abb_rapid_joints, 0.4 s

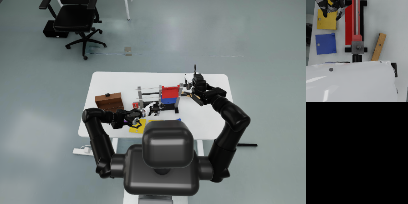R joints 137 -21 -55 82 -18 10 -22, 504 -163 299, 0 33 -94, 99 11 4, 17, tips -54 118 196, -56 173 188, -64 128 153, -84 130 144, -104 131 134. L joints -84 26 21 -101 -27 25 -15, 407 -32 187, 23 -96 16, 79 9 -60, 31, tips 38 125 192, 44 183 195, 56 130 159, 76 134 150, 96 137 141. Camera -93 30 1190, 47 2 -88, 3 -100 -1
T_ROB_R: MoveAbsJ [136.7,-21.5,-55.3,81.6,-17.5,9.8,-22.0], vmax, fine, tool0;
T_ROB_R: g_MoveTo 17.3;
T_ROB_R: Set_thumb [-53.8,118.2,196.0];
T_ROB_R: Set_index [-55.9,173.4,187.7];
T_ROB_R: Set_middle [-63.5,128.3,152.6];
T_ROB_R: Set_ring [-84.0,130.5,144.3];
T_ROB_R: Set_little [-103.5,130.9,133.9];
T_ROB_L: MoveAbsJ [-83.6,25.6,20.9,-100.6,-27.4,24.9,-14.8], vmax, fine, tool0;
T_ROB_L: g_MoveTo 30.7;
T_ROB_L: Set_thumb [38.5,125.1,192.0];
T_ROB_L: Set_index [43.7,183.1,194.6];
T_ROB_L: Set_middle [55.6,130.4,159.0];
T_ROB_L: Set_ring [75.7,134.3,150.1];
T_ROB_L: Set_little [95.6,137.5,141.0];

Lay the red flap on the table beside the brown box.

T_ROB_R: g_MoveTo 0.0;
T_ROB_R: Set_thumb [-53.8,117.9,196.0];
T_ROB_L: MoveAbsJ [-82.1,21.4,15.0,-99.6,-47.9,25.8,-21.5], vmax, fine, tool0;
T_ROB_L: g_MoveTo 36.9;
T_ROB_L: Set_thumb [38.4,125.8,191.9];
T_ROB_L: Set_index [43.9,182.4,194.8];
